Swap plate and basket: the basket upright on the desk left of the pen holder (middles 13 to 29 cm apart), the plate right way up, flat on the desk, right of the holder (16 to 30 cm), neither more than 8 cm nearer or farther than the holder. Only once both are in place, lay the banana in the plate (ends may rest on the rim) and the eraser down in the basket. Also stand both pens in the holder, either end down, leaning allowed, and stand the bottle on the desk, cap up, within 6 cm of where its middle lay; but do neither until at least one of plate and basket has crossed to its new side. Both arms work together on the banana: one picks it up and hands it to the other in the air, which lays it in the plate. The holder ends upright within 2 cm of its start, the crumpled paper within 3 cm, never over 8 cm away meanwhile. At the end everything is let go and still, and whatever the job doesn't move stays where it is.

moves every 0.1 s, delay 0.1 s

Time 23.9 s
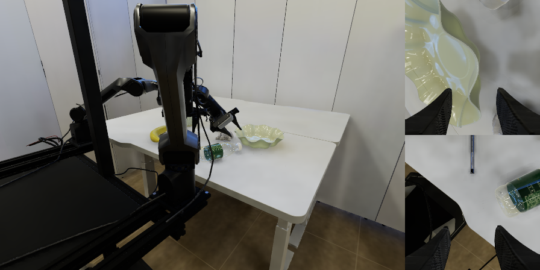C521 R483563421500597525600501499043 L533575467566574511425566507062

R529485497502516500500 L435488493502494516500
R547473492503526499500 L422494496504492520500
R557462489505532499500 L413498501505491523500
R553461495504528498500 L410498506506491523500
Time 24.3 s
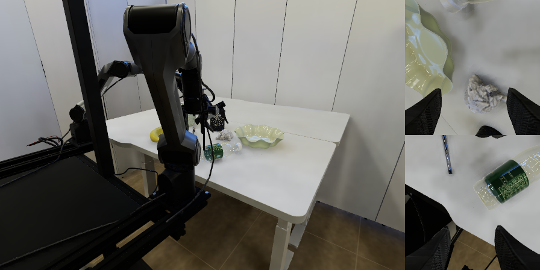C521 R496558419506597524596501473043 L511570465552584517415552504065

R544464502503522499500 L409497510507490522500
R529473521501510499500 L408497513508490520500
R519482534499502500500 L408496515509490519500
R503495553496493501500 L408496518510491519500
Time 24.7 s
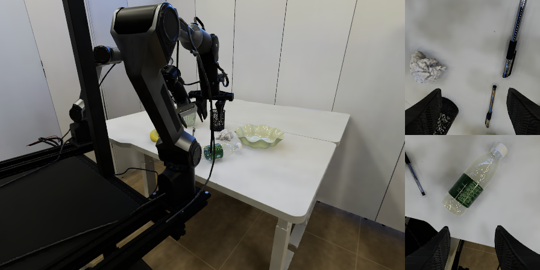C521 R508548423511597524590500457043 L483567468532591527406534498065

R492503565495487502500 L409496521510491518500
R479512572495484502500 L411496523511491517500
R472517572495483502500 L413495524512491516500
R464524568495483501500 L429496521511493514500
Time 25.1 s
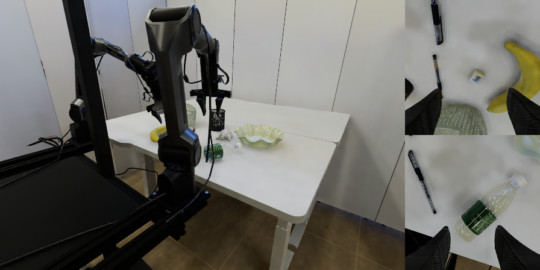C521 R505553442506598517595500470043 L460565473517591537402521493065

R460527565496483501500 L442497518509494511500
R457530557497484501500 L464498512506497508500
R456531552497485501500 L479500508504498505500
R462526541499488501500 L489500505503499504500
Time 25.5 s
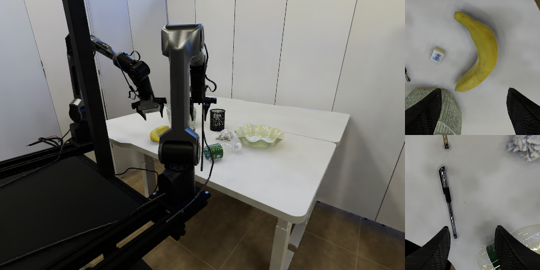C521 R491566463501600508599499490043 L445563478507590544402513489065

R468520532500491501500 L491501504503499504500
R480508520502494500500 L492501504503500504500
R489500513503497500500 L492501504503500504500
R494495508504499501500 L492501503503500504500
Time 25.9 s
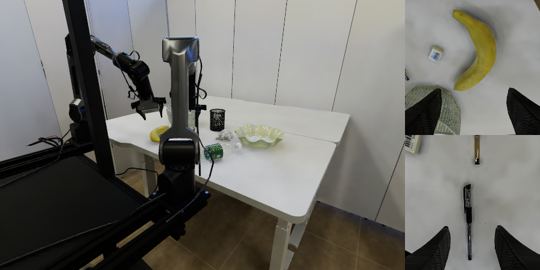C521 R484572468501600504600499498043 L444563478507589544402513489065

R496494507504499501500 L491501503503499504500
R496494507504499501500 L491501503502499504500
R496494507504499500500 L491501504502499504500
R496495507503499500500 L492501504502499504500
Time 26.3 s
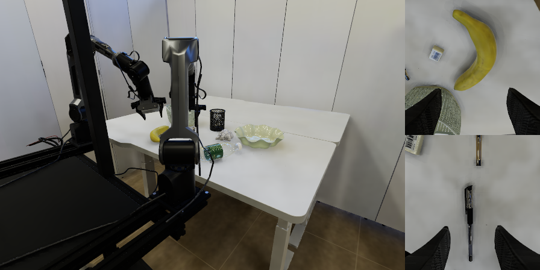C521 R484572469501600505600499498043 L444563478507589544402513489065

R496495507503499501500 L492501504502499504500
R497494507504499501500 L492501504502499504500
R497495506503499501500 L492501504502500504500
R496495506503499500500 L492501504502499504500
R496495506503499500500 L493501503502500503500
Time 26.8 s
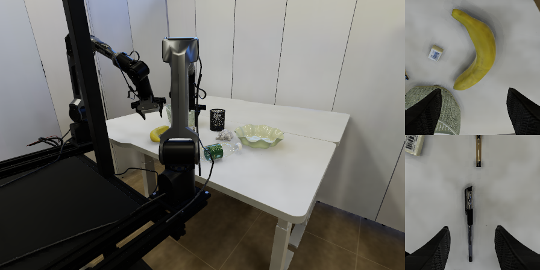C521 R484572469501600505600499498043 L444563478507589545402513488065

R496495506503499501500 L493501503502500503500
R497494506503499501500 L493501503502500503500
R497495506503499501500 L494501503502500503500
R496495506503499500500 L494501503502500503500
R496495505503499500500 L494501503502500503500
R496495505503499501500 L494501503502500503500
R497495505503499501500 L494501503502500503500
R497495505503499501500 L495501502
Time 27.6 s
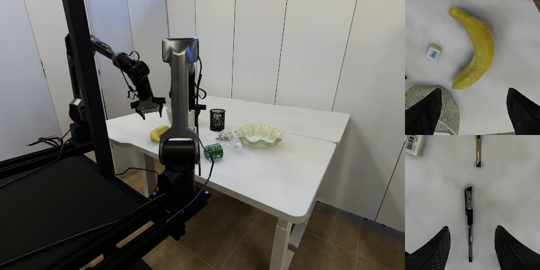C521 R484572469501600505600499498043 L443563478505589545401512488065

R497495505503499500500 L497501501
R496495505503499500500
R496495505503499500500
R496495505503499501500
R497510506501500501500
R497525506499500501500
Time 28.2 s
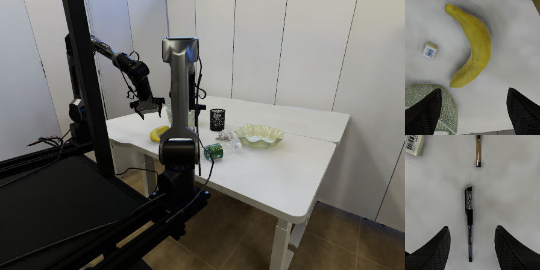C521 R484573469501600505600499498043 L443563479504589546401511488065

R497536506498499501500
R497539504497499500500
R497533504 L500515503500500502500
R497527504 L501530506500499505500
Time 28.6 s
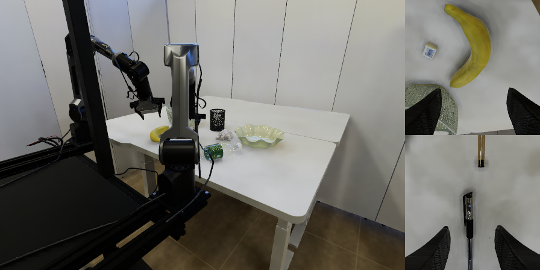C521 R484586469501600499600499498043 L442564479504588547401510489065

R497523505 L500545509499499507500
R497522505 L499553511498498507500
R497520505 L499546510498498505500
R497518505 L500537508499498502500
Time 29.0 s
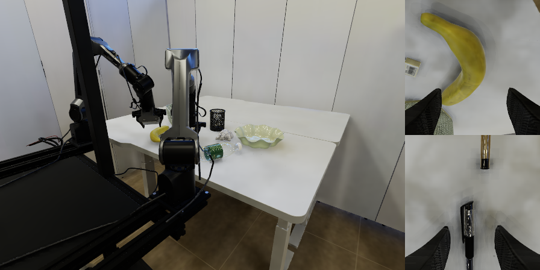C521 R484594469501600499600499498043 L441579482495588546401500488065

R497510505 L501529506
R497508505 L501527506
R497507506 L501524506
R498508505 L502522506
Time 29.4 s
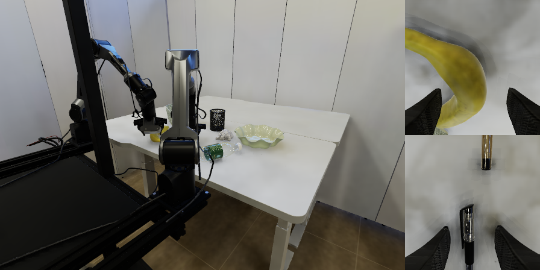C521 R484594469501600499600499498043 L440587484494588547401499488065

R498508505502500501460 L502514504498499499460
R497507505502500501460 L502508502498499499460
R499507504502500500472 L501504501499499499460
R501507502501500500491 L501503501499499500467
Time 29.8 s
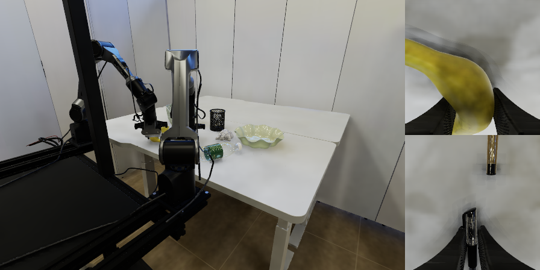C521 R482594470500600500600500498009 L441590485494589546401500488033

R501507502501500500492 L501503501499499500468
R501507502501500500492 L501503501499499499469
R501507502 L501503501499499499469
R501497502 L501489500
R501487501 L502476500
R501475501 L502457500
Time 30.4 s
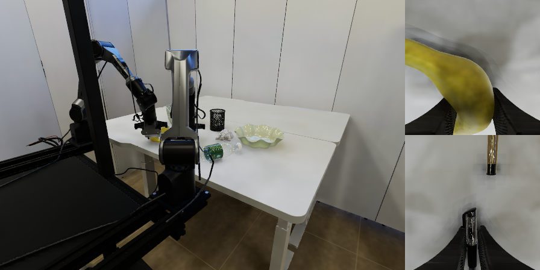C521 R482594470500600500600500498009 L440589485494588546401499488032

R501464502 L504443500
R500449503503500500492 L503443499
R500439504506500500492 L500449498
R499443503506500500492 L500468497
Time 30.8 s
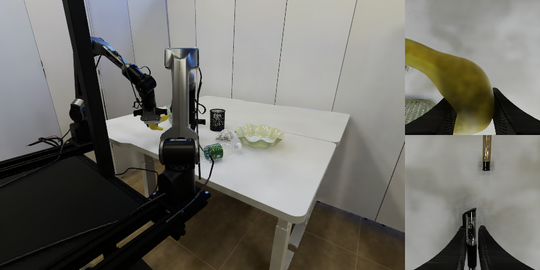C521 R483585470500600500600500498009 L441572485494588546401500487032

R499451501505499500492 L501483497
R499467500503499500492 L502493497
R500478500 L503495497
R499485501 L503495498
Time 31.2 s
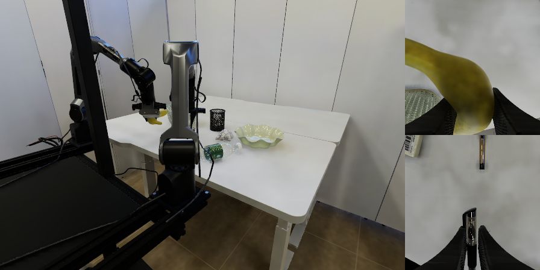C521 R483576470500600502600500498009 L440569485493588547401498487032

R499486502 L503495498
R499486503503499500492 L503496498
R499486503503499500491 L503496498
R499486502503499500491 L503496498
R499486502503499500491 L503496498
R499486502503499500491 L503496498
R499486502503499500491 L503496498
R499486502503499500491 L503497499
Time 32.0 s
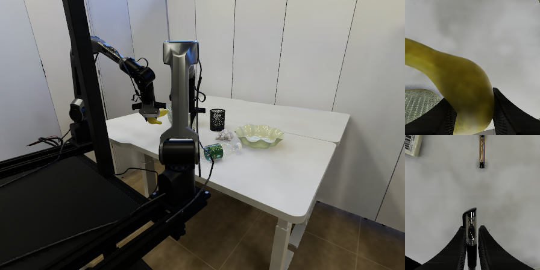C521 R483575470500600503600500498009 L441568485494589546401500487032

R499489502 L502498499
R500493502
R500497501
hold
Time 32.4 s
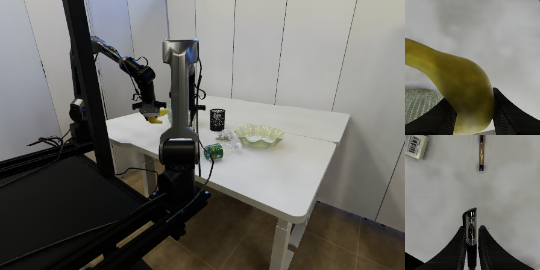C521 R483573470500600504600500498009 L441568485494589545401500487032

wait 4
R504489510507502499491
R509479519514503499491
R517462531524505499491
R523450540532506499491
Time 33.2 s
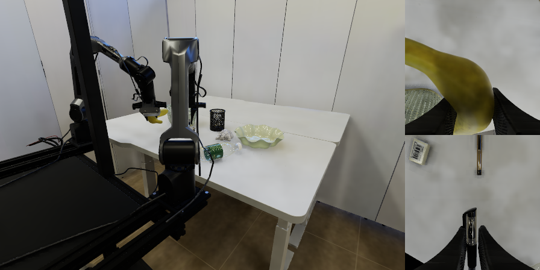C521 R485567474500599515600500497009 L441568484494589545401500487032

R527440540536507498491
R528435538536507498491
R528431531535507497491
R528428527535507497491
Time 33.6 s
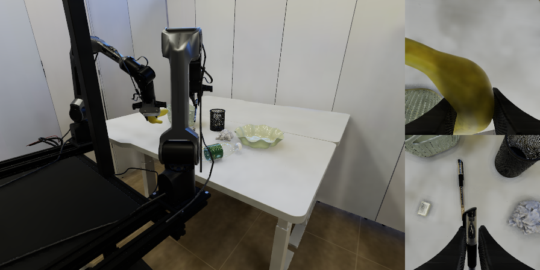C521 R493548485504588547600500491009 L441568484494589545401500487032

R528428526536507497491
R529429526536506496491
R530441535536506496491
R530453543535505496491
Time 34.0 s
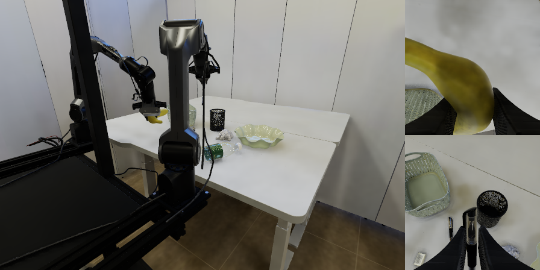C521 R502525494512563577599500484009 L441568484494589545401500487032

R528479553531504496491
R528503562528503496491
R527528564524503497491
R527539561523503497491
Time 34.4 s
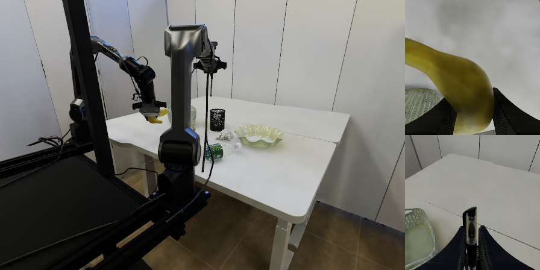C521 R513520513519531593598501480009 L441568484494589545401500487032

R521545545518503497491
R515546531514503498491
R508548516509502499491
R504552508505501500491
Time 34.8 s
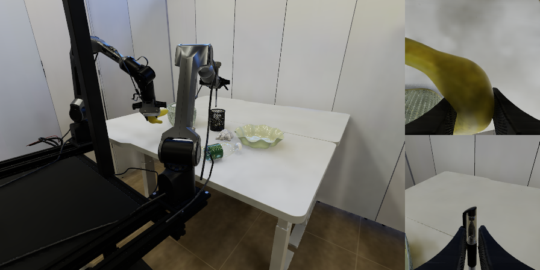C521 R518536525522517596597501477009 L441568484494589545401500487032

R501557503
R500559502
R499552501
R498545501503500500491
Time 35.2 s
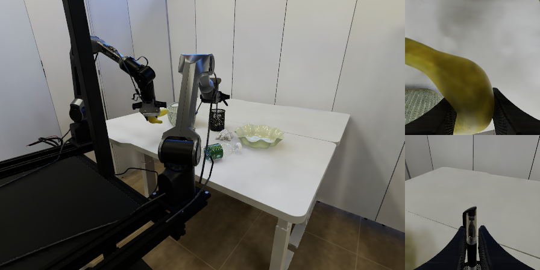C521 R519554525523517596597501477009 L441568484494589545401500487032

R498528501503500500491
R498514501
R497505500
R497502500
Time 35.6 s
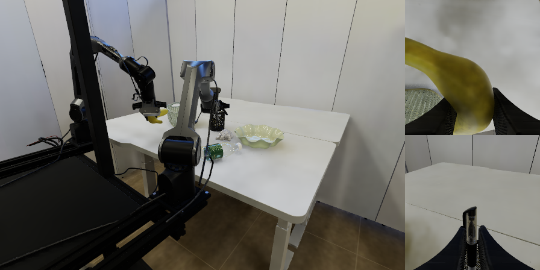C521 R519560525523516596597500476009 L441568484494589545401500487032

R498503500
R498504500
R498504500
R497503500
R497504500
R497504500
R498504500
R498504500
R498504500
R498504500 L500502500498491496490
R498504500 L501503499496481493490
R498504499 L502505499494468488490
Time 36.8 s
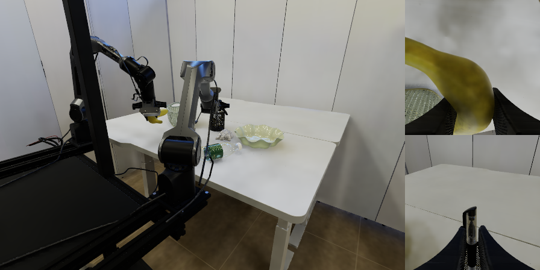C521 R519559525523515596597500476009 L441568484494589545401501484032

R499504499 L504506498492460485490
R499503499 L505508498491454485490
L507509498491452485490
L509509498491451485490
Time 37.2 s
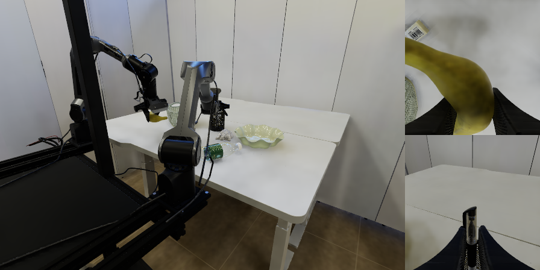C521 R519560525523514596597500476009 L441568484491594532423514438032

L510509498491451486490
R499501500500500501517 L511508499491450487490
R499501500500500501517 L512507499491450488490
R499501500500500501513 L514506500491450489490
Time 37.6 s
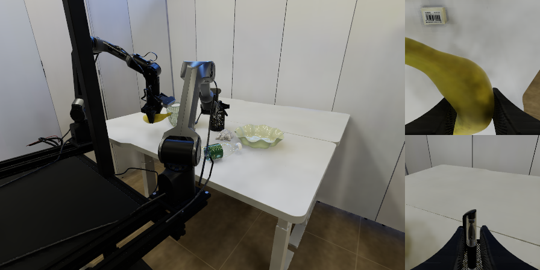C521 R519560525523514596597501476024 L443569484491598518469515406032

L515505500491450490490
R497492491 L516504501491449491490
R495482482 L517504502491449492490
R493476477496500499540 L518503504490449493490
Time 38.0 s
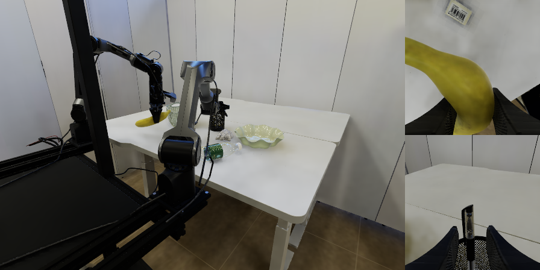C521 R518561522523516596597501476025 L446569483494600505525507403032

R493470476494500498540 L518502505490449494490
R490479477486499497530 L519501506489448494490
R488491476478498497511 L520500507489448495490
R481499470472494497500 L521499508488448496490
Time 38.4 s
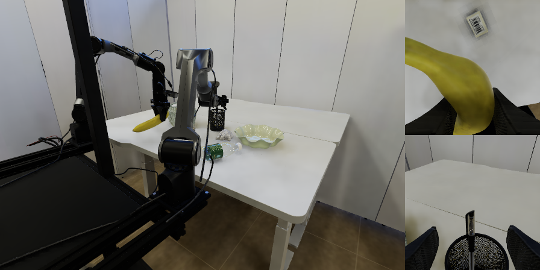C521 R515553515523526594597497477069 L450569484501600493573495432032

R474501464468491498500 L521498510487449496490
R466499457468487499500 L521497512486449497490
R460498452469483499500 L522496513486449498490
R453494447472479501500 L522495514485449498490
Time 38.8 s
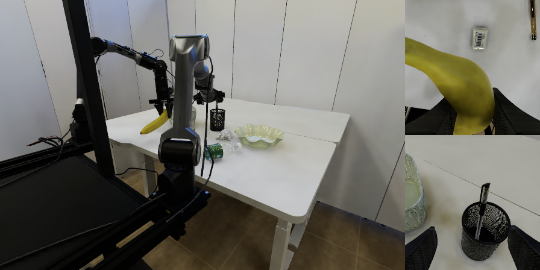C521 R506552503513555582599490491070 L456566486511598483597486482032

R448492443473476503500 L522494516484450499490
R447490441476475504500 L522493518483450499490
R448488441479474504500 L522493519482450499490
R458489452485479504500 L520493520482452500490
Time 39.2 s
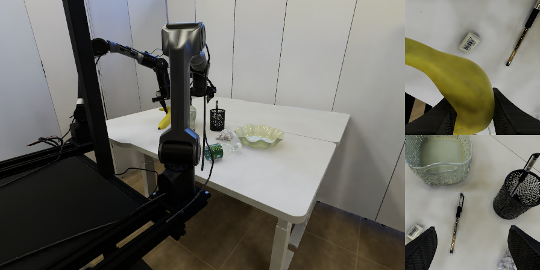C521 R490549486491575565598495518070 L463563490523594476592488537032

R467491461489483503500 L520492521481454500490
R480494476493489502500 L517494519484462500490
R489497486496494501500 L514496517487470500490
R494497492498497501500 L509500511492481500490
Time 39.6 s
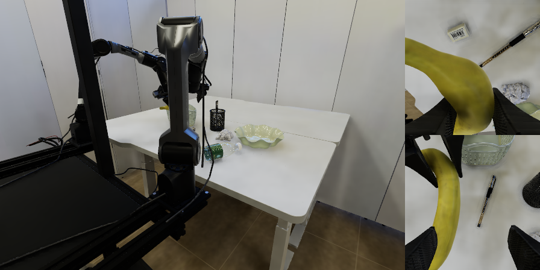C521 R483547477481580557595500531070 L468559495534590472568498574032

R496496495 L506502507496490500490
R496497495 L504504505498495500490
R496497496 L503504505499497500490
R496497496 L503504505499497500490
